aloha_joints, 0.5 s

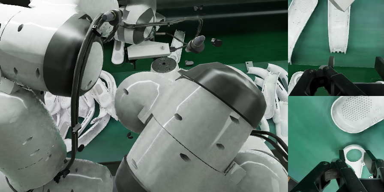R joints -69 -27 114 -158 51 150 120, 286 -67 16, -8 -13 -99, 83 -56 1, 40. L joints -6 12 -15 -131 0 137 -29, 471 40 120, -10 -1 -99, -12 99 0, 73. Camera -96 11 939, 47 3 -88, 2 -100 -2
[-0.101, 0.201, -0.259, -2.285, 0.000, 2.386, -0.499, 0.83, -1.211, -0.468, 1.997, -2.759, 0.886, 2.624, 2.088, 0.45]

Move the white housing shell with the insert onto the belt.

[-0.101, 0.201, -0.259, -2.285, 0.000, 2.386, -0.499, 0.83, -0.813, -0.411, 1.586, -2.846, 0.768, 2.621, 1.987, 0.00]
